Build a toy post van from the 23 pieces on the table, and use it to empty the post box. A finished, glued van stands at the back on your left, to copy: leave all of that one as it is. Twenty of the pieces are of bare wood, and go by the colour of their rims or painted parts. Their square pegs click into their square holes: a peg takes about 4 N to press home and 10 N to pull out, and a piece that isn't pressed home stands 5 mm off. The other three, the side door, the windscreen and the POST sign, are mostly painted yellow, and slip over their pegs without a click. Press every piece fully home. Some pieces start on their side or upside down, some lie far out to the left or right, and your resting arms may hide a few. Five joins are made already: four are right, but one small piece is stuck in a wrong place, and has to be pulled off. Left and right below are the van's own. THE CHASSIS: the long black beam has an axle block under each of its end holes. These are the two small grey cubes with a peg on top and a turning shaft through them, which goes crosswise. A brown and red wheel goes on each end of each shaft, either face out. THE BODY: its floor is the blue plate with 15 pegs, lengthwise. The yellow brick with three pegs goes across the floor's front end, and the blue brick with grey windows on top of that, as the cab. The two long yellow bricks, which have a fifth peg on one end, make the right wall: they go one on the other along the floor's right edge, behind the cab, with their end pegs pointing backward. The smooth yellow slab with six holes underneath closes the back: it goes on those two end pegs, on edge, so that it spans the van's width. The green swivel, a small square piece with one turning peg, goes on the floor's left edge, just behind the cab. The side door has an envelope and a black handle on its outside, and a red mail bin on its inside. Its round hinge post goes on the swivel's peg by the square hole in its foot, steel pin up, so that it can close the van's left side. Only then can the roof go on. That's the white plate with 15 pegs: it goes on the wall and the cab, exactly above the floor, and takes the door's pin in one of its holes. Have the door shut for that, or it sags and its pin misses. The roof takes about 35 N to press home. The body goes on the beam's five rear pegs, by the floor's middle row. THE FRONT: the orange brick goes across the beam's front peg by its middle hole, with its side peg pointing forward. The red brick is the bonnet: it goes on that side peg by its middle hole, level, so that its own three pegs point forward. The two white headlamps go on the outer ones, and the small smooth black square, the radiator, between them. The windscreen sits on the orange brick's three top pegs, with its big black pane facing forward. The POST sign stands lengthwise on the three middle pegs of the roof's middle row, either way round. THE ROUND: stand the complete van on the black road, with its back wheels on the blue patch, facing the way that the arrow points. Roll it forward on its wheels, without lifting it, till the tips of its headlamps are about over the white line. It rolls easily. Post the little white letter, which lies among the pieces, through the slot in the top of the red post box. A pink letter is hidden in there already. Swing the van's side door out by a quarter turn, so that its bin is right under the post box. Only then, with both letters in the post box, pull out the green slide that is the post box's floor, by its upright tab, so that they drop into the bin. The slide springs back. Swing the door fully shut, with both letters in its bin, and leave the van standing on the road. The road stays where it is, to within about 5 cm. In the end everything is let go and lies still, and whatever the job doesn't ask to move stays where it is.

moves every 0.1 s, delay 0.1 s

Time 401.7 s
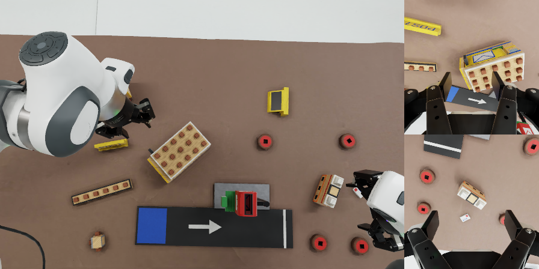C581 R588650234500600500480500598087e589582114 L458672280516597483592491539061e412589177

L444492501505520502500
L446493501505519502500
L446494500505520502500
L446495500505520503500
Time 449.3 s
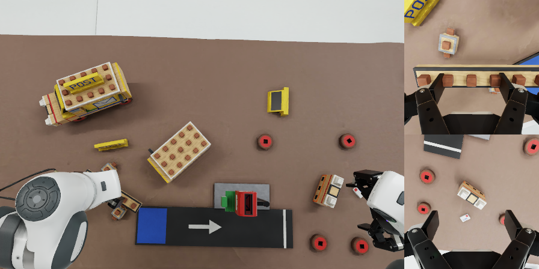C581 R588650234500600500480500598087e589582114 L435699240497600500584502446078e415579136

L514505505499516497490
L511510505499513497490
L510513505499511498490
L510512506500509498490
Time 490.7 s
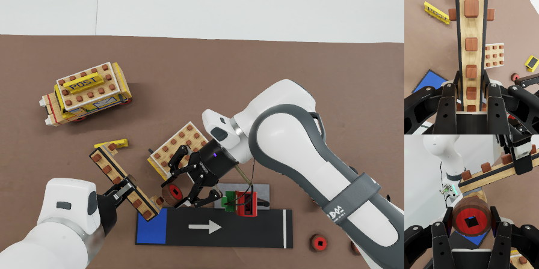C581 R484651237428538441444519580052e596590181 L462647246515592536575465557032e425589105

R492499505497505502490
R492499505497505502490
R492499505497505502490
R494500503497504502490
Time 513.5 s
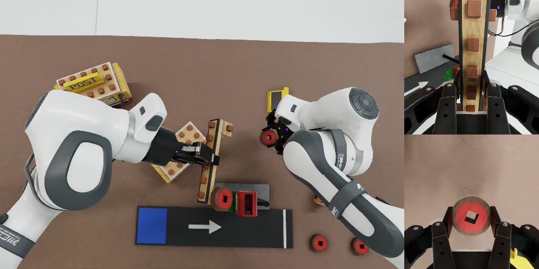C581 R555702279471595494473498596051e602588179 L509649258578560482562421501032e409583164

R493419494500500519490
R491420494500500520490
R490421495500500521490
R489420495500500521490
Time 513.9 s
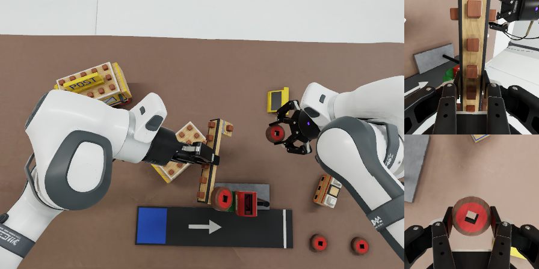C581 R554679279456590494477495597051e602583170 L509650258578560482562421501032e409583164

R487420495500500522490
R486419496501500522490
R482420496501499522490
R478420495501499521490
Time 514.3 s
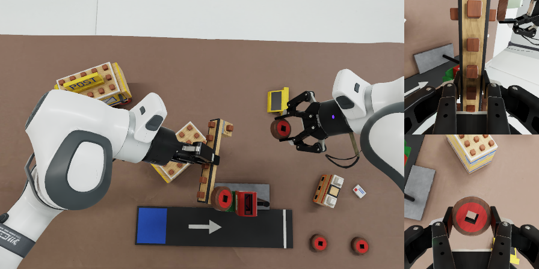C581 R550658278440580495482492598051e603581164 L509650258578560482562421501032e409583164

R468437495501499519490
R460454494501499517490
R457469494501499514490
R454481493501499512490
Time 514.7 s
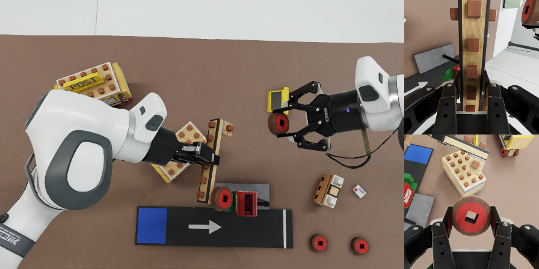C581 R541642278427569496484489598051e602580162 L509650258578560482562421501032e409583164

R455488495501499511490
R460494497501500510490
R470496498500500508490
R476500500500501507490
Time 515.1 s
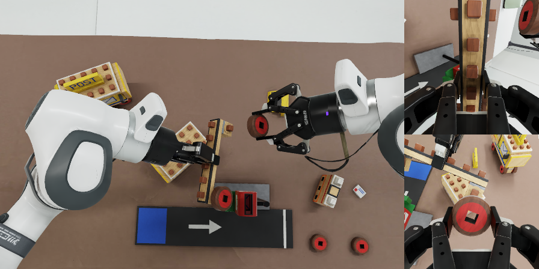C581 R530641276424565495484488598051e601581162 L509650258578560482562421501032e409583164

R481501502501501506490
R483502502501501506490
R484501501501500505490
R486499501501500505490
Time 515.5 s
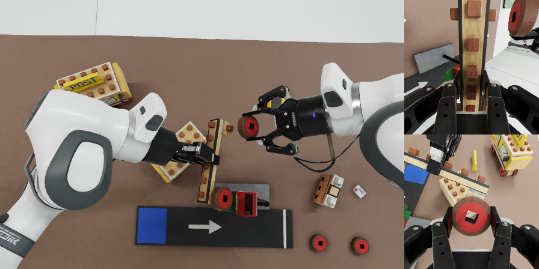C581 R526644276423564496485488598051e600581163 L509650258578560482562421501032e409583164

R487498501501500505490
R487498502501500505490
R487499502501500505490
R487499501501500505490
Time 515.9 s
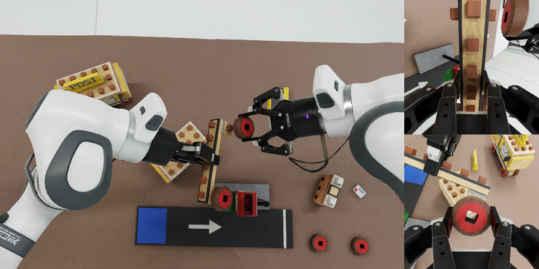C581 R524645276423564496485488598051e600581164 L509650258578560482562421501032e409583164

R489497501501500505490
R491495501502500505490
R492492501502500505490
R493492501502499505490
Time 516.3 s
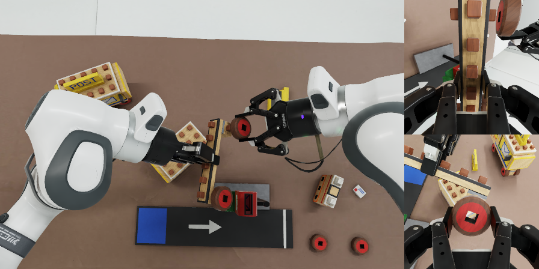C581 R523647276423564496485489598051e600581164 L509650258578560482562421501032e409583164

R493491501502499505490
R493491501502499505490
R494493501502499505490
R497495500501499503490
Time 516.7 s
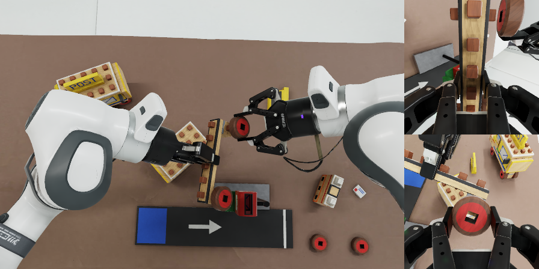C581 R522645277421561496485487598051e600581164 L509650258578560482562421501032e409583164

R499498500
hold
hold
hold
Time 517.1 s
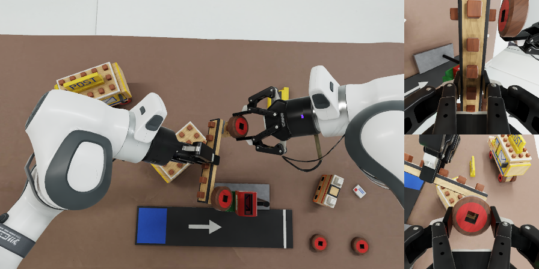C581 R521645277420560496485486598051e600581164 L509650258578560482562421501032e409583164

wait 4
R500501500499501501490
R499501500
R499502500498502501490
R499503500
R499503500
